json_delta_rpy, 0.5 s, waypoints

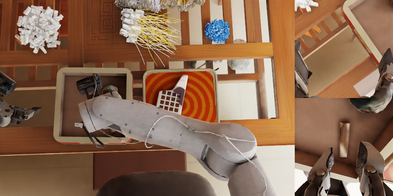R 367 115 50, 10 4 -99, 37 -93 0, 35. L 413 345 155, 58 -41 -70, -58 -82 0, 107. Camera 188 2 1223, 20 0 -98, -2 -100 0

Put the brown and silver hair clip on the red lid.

{"right": {"position": {"x": -1.6, "y": 2.8, "z": -33.8}, "rotation": {"roll": -0.5, "pitch": 0.1, "yaw": -1.0}}, "left": {"position": {"x": 0.1, "y": 0.1, "z": -0.1}, "rotation": {"roll": 0.1, "pitch": 0.0, "yaw": 0.0}}}
